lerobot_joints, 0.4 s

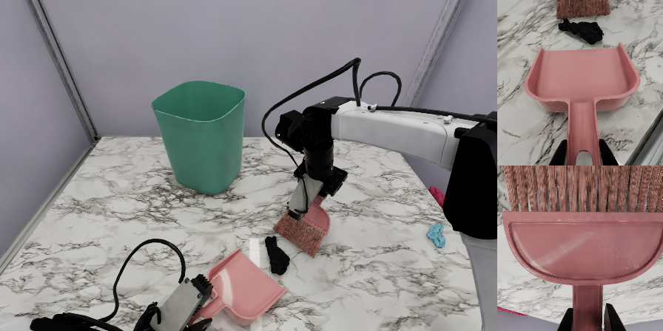R joints 38 125 110 -76 19 -100, 367 -183 100, 20 -25 -95, 69 72 -5, 22. L joints -93 83 28 7 -38 -32, 94 79 60, 61 -55 -58, -69 -72 -5, 21. Camera -90 -1 568, 77 -1 -64, 0 -100 1
{"right_j1.pos": 38.3, "right_j2.pos": 124.5, "right_j3.pos": 109.8, "right_j4.pos": -75.6, "right_j5.pos": 18.7, "right_j6.pos": -99.6, "right_grip.pos": 23, "left_j1.pos": -93.0, "left_j2.pos": 83.4, "left_j3.pos": 28.1, "left_j4.pos": 7.3, "left_j5.pos": -38.4, "left_j6.pos": -32.4, "left_grip.pos": 23}

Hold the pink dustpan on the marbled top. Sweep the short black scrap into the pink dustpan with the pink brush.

{"right_j1.pos": 38.2, "right_j2.pos": 123.5, "right_j3.pos": 110.2, "right_j4.pos": -75.6, "right_j5.pos": 18.5, "right_j6.pos": -99.7, "right_grip.pos": 0, "left_j1.pos": -93.0, "left_j2.pos": 83.5, "left_j3.pos": 28.1, "left_j4.pos": 7.3, "left_j5.pos": -38.5, "left_j6.pos": -32.5, "left_grip.pos": 0}
